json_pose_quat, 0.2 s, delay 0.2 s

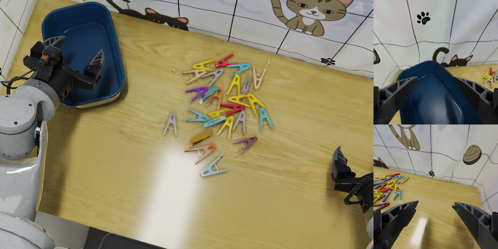R 358 -308 118, 77 21 -60, 27 -96 1, 79. L 417 304 126, 87 -7 -50, -8 -100 -1, 79. Camera 103 -20 1035, 23 7 -97, 28 -96 0
{"right": {"position": [0.358, -0.308, 0.118], "rotation": [0.057, -0.885, -0.124, -0.445], "gripper": 0.079}, "left": {"position": [0.417, 0.304, 0.126], "rotation": [0.017, 0.864, -0.039, 0.502], "gripper": 0.079}}

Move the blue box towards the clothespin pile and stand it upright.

{"left": {"position": [0.449, 0.295, 0.123], "rotation": [-0.013, 0.856, 0.029, 0.515]}}
